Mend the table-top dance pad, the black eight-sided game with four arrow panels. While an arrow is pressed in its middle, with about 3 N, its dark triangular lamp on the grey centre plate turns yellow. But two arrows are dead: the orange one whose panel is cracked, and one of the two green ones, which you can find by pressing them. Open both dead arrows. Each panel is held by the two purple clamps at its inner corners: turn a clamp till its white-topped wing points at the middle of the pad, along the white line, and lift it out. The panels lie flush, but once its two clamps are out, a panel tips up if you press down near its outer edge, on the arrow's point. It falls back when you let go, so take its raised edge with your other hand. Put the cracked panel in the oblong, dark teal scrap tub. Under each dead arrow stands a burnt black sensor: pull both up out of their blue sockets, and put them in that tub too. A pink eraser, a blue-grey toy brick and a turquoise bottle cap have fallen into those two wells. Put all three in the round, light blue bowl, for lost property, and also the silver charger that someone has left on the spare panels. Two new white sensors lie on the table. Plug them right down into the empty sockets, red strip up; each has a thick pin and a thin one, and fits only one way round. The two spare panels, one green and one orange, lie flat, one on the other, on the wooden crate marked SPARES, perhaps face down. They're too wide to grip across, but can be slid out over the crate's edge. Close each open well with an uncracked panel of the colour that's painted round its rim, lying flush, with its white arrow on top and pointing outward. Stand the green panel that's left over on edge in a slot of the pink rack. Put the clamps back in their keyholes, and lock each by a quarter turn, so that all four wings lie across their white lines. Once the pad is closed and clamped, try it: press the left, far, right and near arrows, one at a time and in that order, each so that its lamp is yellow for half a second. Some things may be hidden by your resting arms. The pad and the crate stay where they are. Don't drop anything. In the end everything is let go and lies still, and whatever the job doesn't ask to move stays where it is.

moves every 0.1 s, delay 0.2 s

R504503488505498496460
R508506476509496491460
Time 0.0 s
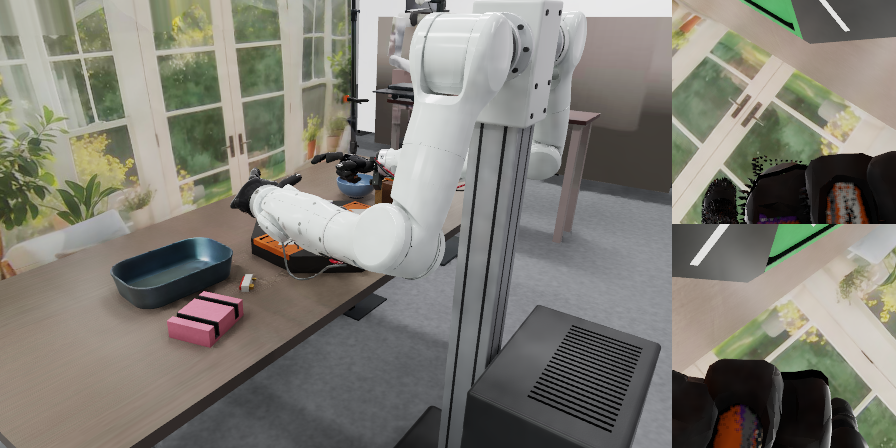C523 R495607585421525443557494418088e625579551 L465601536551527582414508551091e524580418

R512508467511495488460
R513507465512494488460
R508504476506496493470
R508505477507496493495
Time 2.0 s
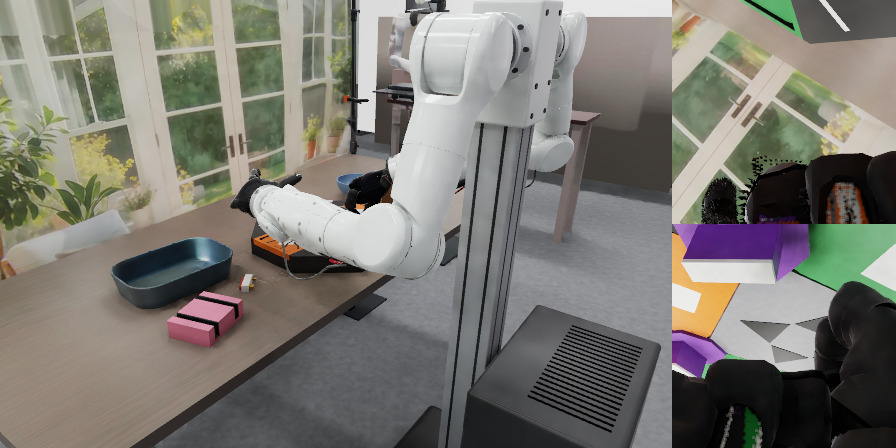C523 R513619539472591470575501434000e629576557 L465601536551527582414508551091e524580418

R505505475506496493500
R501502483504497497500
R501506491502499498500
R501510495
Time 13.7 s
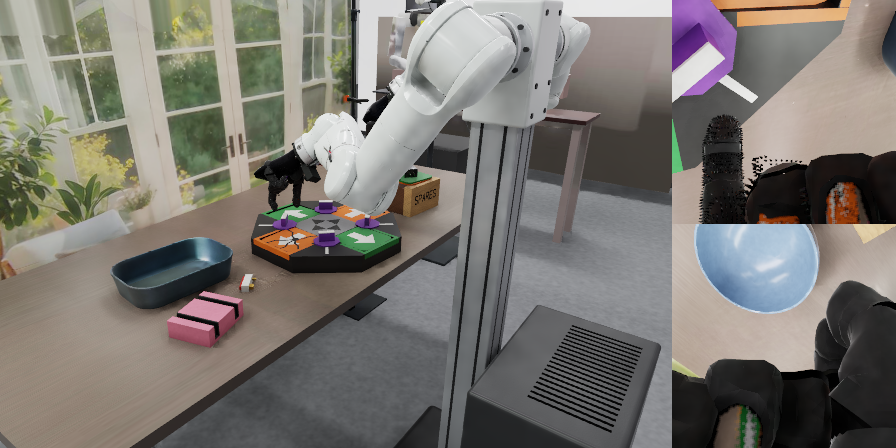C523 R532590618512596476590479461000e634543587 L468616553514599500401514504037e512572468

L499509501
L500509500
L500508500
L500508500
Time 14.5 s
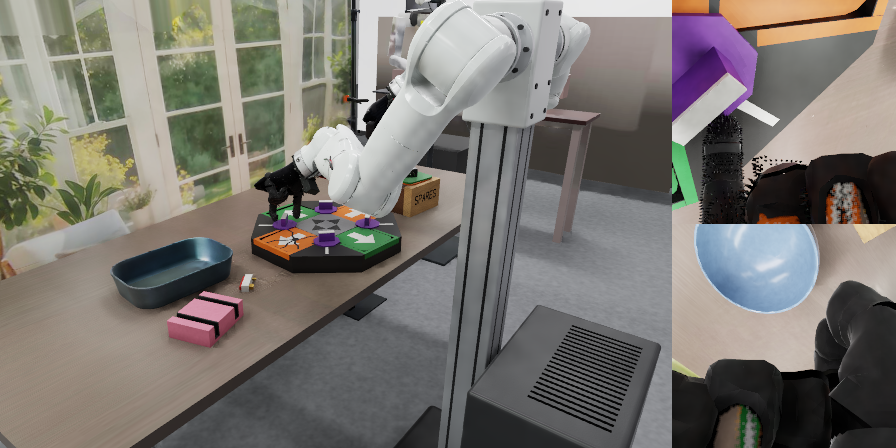C523 R532590618512596476590479461000e634543587 L467623554514599499401514507037e514573468

hold
hold
hold
L500500500500500500464
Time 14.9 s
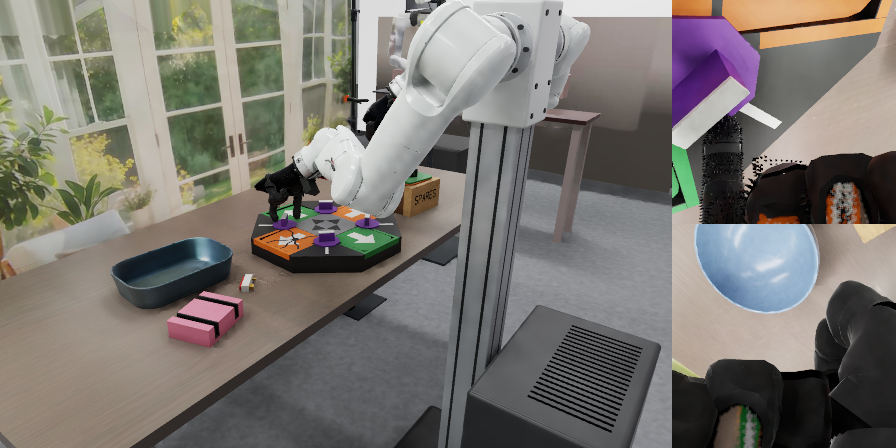C523 R532590618512596476590479461000e634543587 L468624554514599499401514507037e515574468

L500500499500500500464
L500500499500500499493
L501500500500500499492
L501500500500500500492
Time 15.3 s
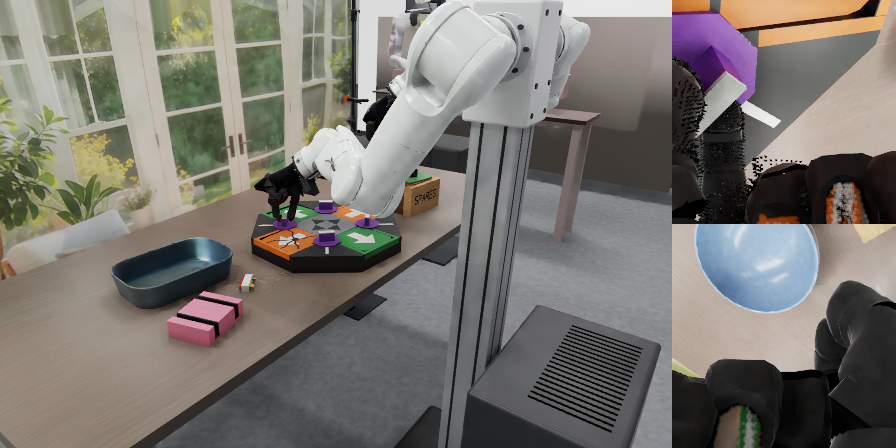C523 R532590618512596476590479461000e634543587 L467624554514599499401514507011e515574468

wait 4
L501500499500508500492
L501500499500516500492
L502500499500519500492
L502500499500519500492
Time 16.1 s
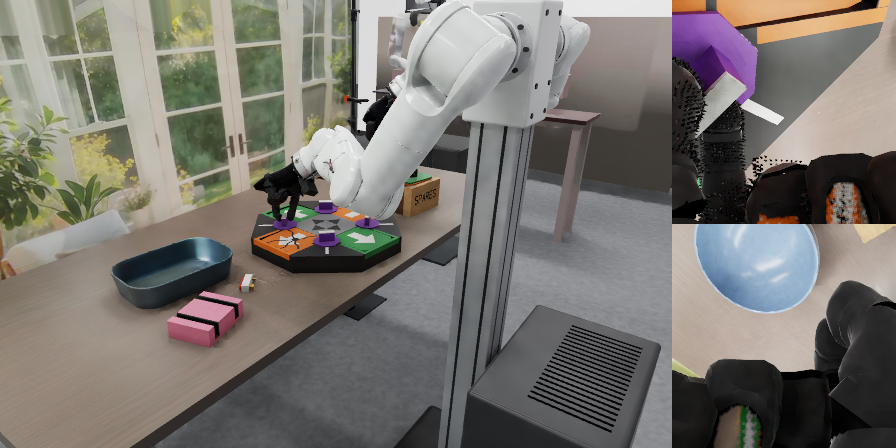C523 R532590618512596476590479461000e634543587 L467624554514599498402514512011e515574467

L502500499500518500492
L502500499500518500492
L502500499500519500492
L502500499500519500492
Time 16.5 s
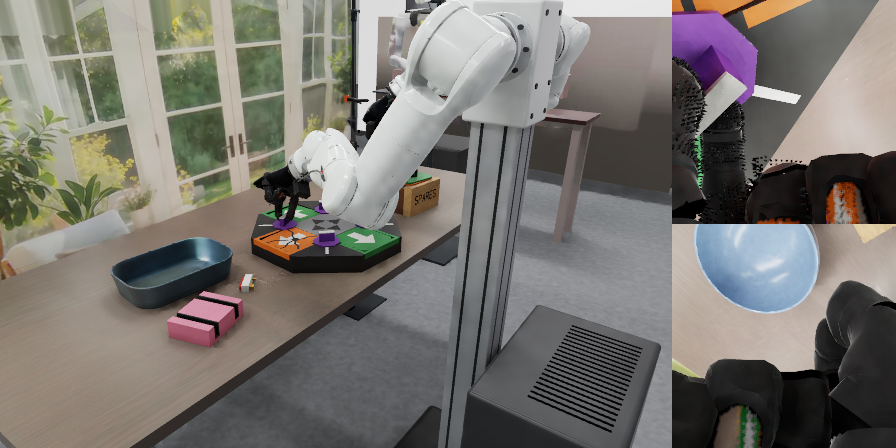C523 R532590618512596476590479461000e634543587 L468624554513599494410514541011e511575458

L502500499500518500492
L502500498500518500492
L502500498500519500492
L502500498499519500492
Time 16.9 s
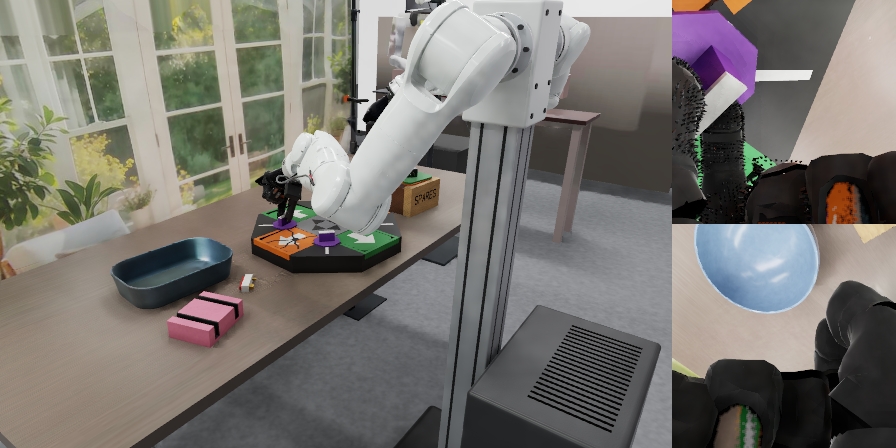C523 R532590618512596476590479461000e634543587 L468624554511599491425514564011e507574451

L502500498499519500492
L502501499500519500492
L502501499500519500492
L502500499499518500492
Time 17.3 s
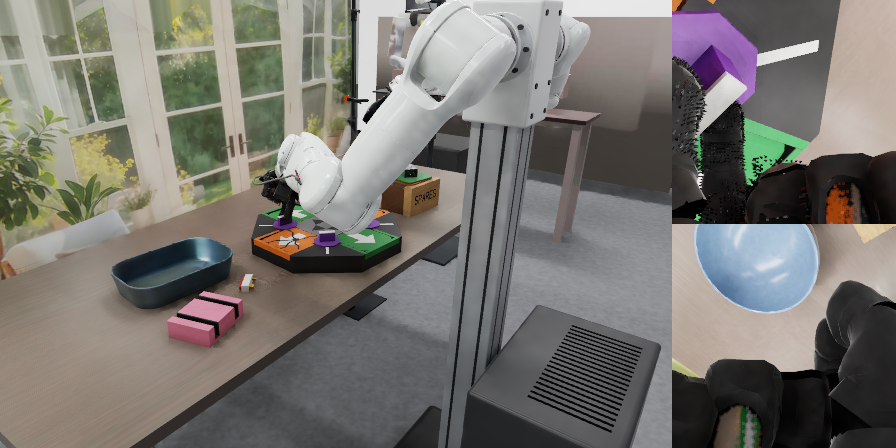C523 R532590618512596476590479461000e634543587 L468623553508599489445514582011e502571447

L501500498499518500492
L502501498500519500492
L501501498500519500492
L501501498499519500492
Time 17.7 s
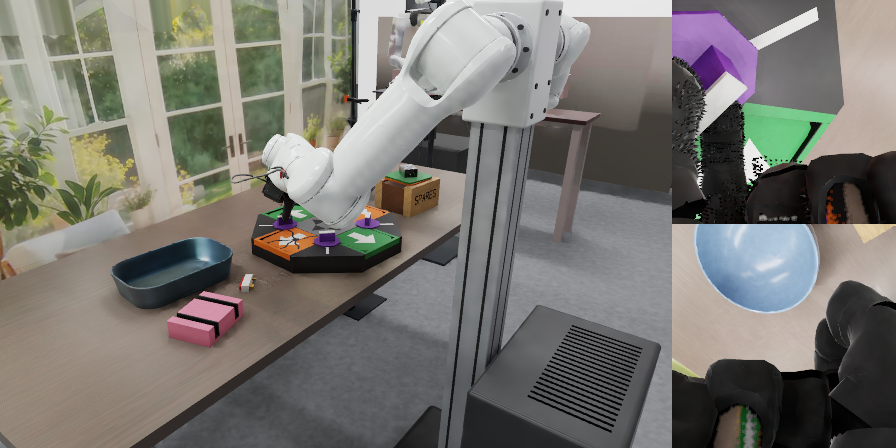C523 R532590618512596476590479461000e634543587 L468623553504599487469514594011e497567446

L501501498499519500492
L501501498499519500492
L501501499499511500492
L501501499499503500492
